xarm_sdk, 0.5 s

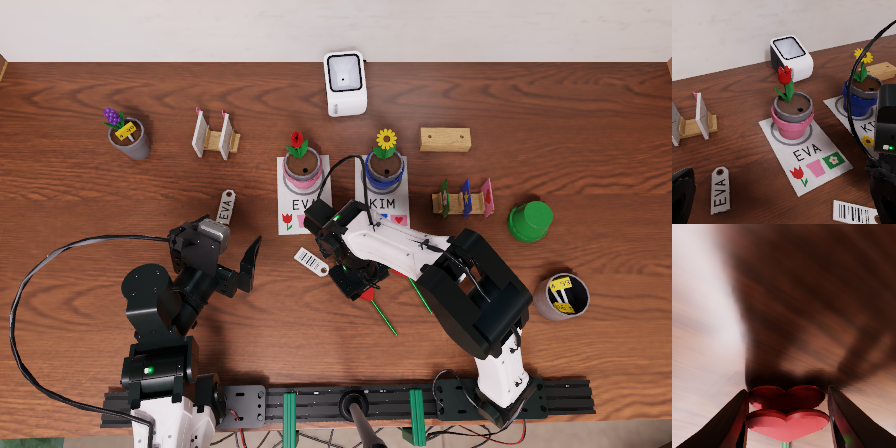R 215 -32 15, -21 -15 -97, 57 -82 0, 40. L 266 194 217, 86 -39 -33, -42 -91 -1, 91. Camera 32 51 926, 33 -3 -94, -2 -100 3
right.set_servo_cartesian([214.8, -32.5, 14.8, 179.8, 15.2, 34.4])
right.set_gripper_position(372)
left.set_servo_cartesian([266.0, 194.3, 217.1, -178.7, -70.6, -26.1])
left.set_gripper_position(842)

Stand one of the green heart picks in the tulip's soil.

right.set_servo_cartesian([220.4, -32.2, 57.5, 181.2, 8.7, 36.0])
right.set_gripper_position(0)
left.set_servo_cartesian([266.0, 194.2, 217.1, -178.7, -70.5, -26.1])
left.set_gripper_position(850)
